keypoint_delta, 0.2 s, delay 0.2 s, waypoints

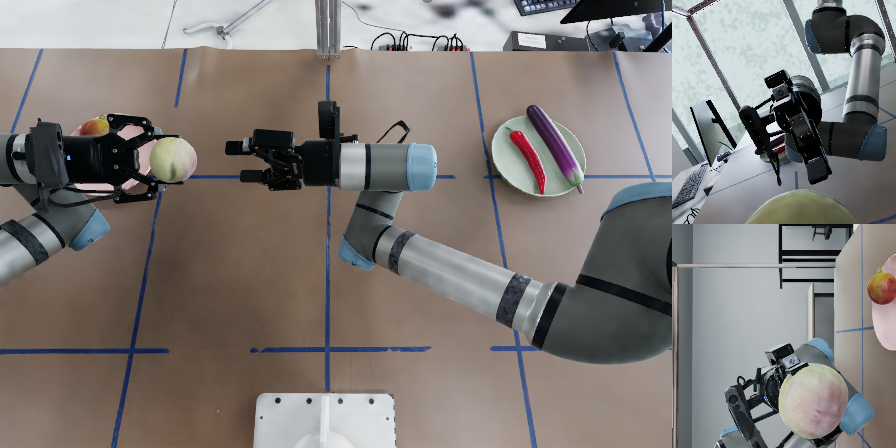R -161 522 300, -100 1 1, 1 100 0, 88. L -260 542 317, 97 22 14, 3 43 -90, 68. Camera 799, 1 94 35, 100 -1 0

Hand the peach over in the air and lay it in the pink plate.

R578500502500500500500500500 L381498524428592565408656499
